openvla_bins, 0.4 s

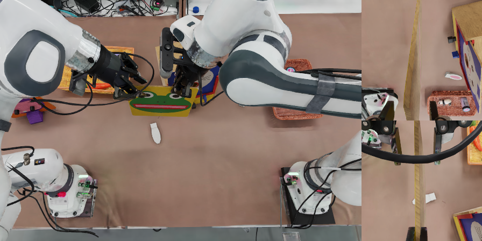R -15 -95 642, -37 34 86, -4 -94 35, 6. L -114 -98 632, 53 29 80, -2 -93 36, 40. Camera 1034, -1 -35 -94

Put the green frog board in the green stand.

128 128 128 128 128 128 0 128 128 128 128 128 128 121
